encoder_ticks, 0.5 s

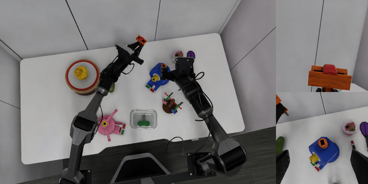R joints 20 88 -78 -12 41 32, 420 -200 290, 70 10 -71, -6 -98 -20, 89. L joints -28 138 -119 59 -24 -58, 580 -76 246, 67 -74 -6, -74 -67 7, 14. Camera 65 2 1257, 27 -3 -96, -13 -99 0
2280,3054,1156,1913,2513,2412,89,1729,3619,696,2716,1772,1389,14

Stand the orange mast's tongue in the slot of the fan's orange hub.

2277,3057,1152,1902,2504,2413,90,1674,3720,581,2888,1551,1293,0
